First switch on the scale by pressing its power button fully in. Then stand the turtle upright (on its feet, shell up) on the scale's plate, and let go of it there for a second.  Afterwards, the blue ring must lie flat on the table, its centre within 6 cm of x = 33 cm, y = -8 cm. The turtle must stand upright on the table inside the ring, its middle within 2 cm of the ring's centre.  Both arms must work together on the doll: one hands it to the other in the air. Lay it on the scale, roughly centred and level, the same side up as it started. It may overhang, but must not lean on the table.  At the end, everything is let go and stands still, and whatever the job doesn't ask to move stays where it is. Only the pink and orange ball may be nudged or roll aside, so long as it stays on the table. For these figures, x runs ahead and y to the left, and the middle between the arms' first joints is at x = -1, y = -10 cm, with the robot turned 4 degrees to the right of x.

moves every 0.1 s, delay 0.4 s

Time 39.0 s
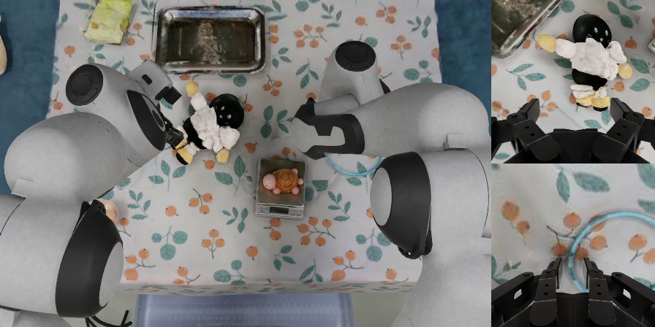C570 R544817378499600500587500451026e561673298 L456793374526594523566500425085e438657278

R499511502
R499512502
R499513502
R499513502
R499513503
R499512503
R498511504
R498510504501500499474
R498510504501500499474
R498509505501500499476
R498507505501500500492
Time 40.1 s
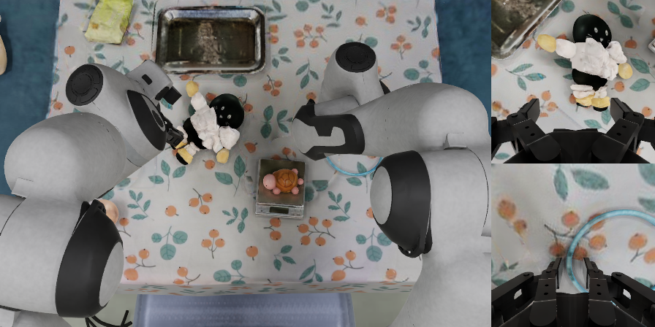C570 R544818378499600499587500451026e561673298 L456793374526594523566500425085e438657278

R498507504501500500494
R499507502501500500494
R499507502501500500494
R499507501
R499507501
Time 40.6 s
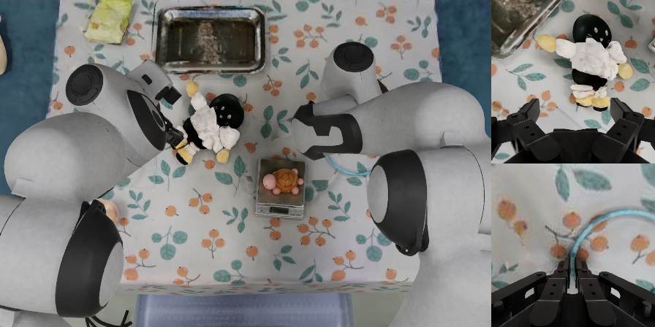C570 R544818378500600499587500451006e561674299 L456793374526594523566500425085e438657278

R500507500
R500507500
R500507500
R500507500
R500507500
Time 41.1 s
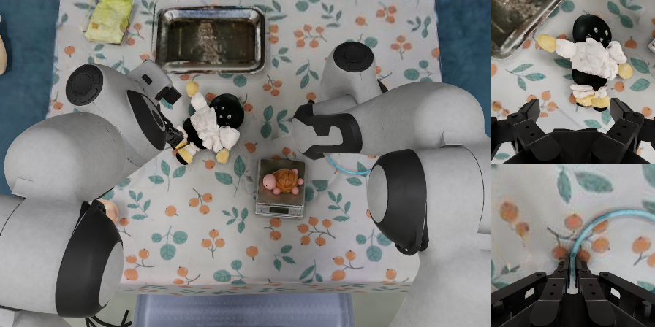C570 R543818379500600499587500451006e561674299 L456793374526594523566500425085e438657278

R500507500
R500507500
R500507500
R500507499
R500507499
R500507499
R500507499
R500507499
R500507499
R500507499
R498494498
R496481497
R490471493500504500494
R483461489500508500494
R474452481500515500494
R468446473499521499494
R465446465498523499494
R464449459498524499494
R475459463498518499494
R476465462498518499494
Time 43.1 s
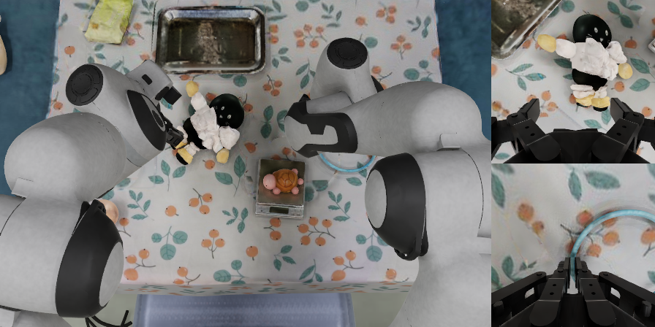C570 R539815380499600501584502446006e560672298 L456793374526594523566500425085e438657278

R476469461497520499494
R481475465497517499494
R476477463498518499494
R472479462498519499494
R478481465498516499494
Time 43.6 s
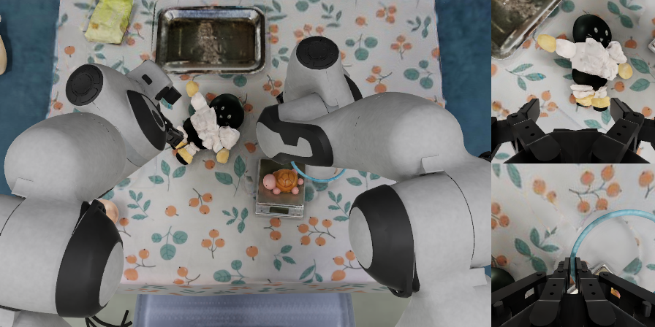C570 R524803373499600502566502425006e553665288 L456793374526594523566500425085e438657278

R475482464498517499494
R473483463498520499494
R479483466499517499494
R475484464499518499494
R473485463499520499494
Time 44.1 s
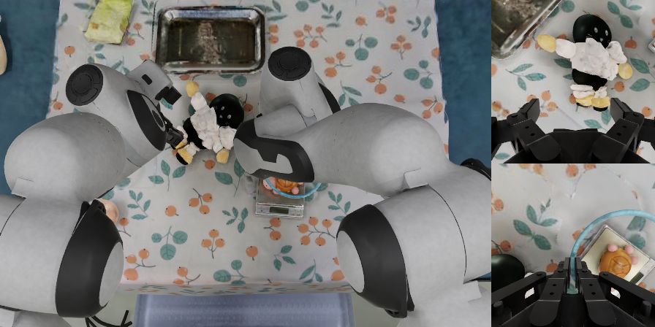C570 R513801366499600501549501413006e548663284 L456793374526594523566500425085e438657278

R480486468499517499494
R480490469499516499494
R481495470499517499494
R482502471500519499494
R482509472500519499494
